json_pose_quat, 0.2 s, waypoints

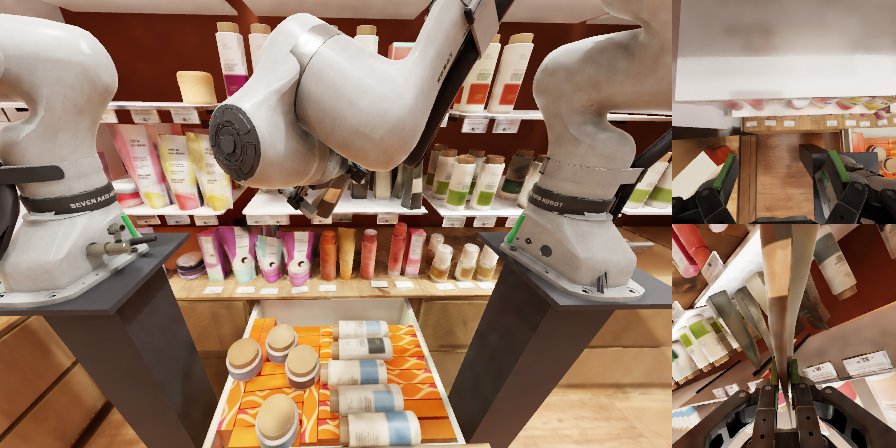R 108 -51 733, 88 -41 -24, 47 75 47, 14. L 137 683 956, 49 -1 -87, 1 -100 2, 91. Camera -427 -3 851, 89 -3 -46, -2 -100 1
{"right": {"position": [0.108, -0.051, 0.733], "rotation": [0.617, 0.355, 0.702, 0.022], "gripper": 0.014}, "left": {"position": [0.137, 0.683, 0.956], "rotation": [0.008, 0.968, 0.009, 0.252], "gripper": 0.091}}

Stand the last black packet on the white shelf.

{"right": {"position": [0.111, -0.052, 0.733], "rotation": [0.617, 0.357, 0.701, 0.019], "gripper": 0.000}}
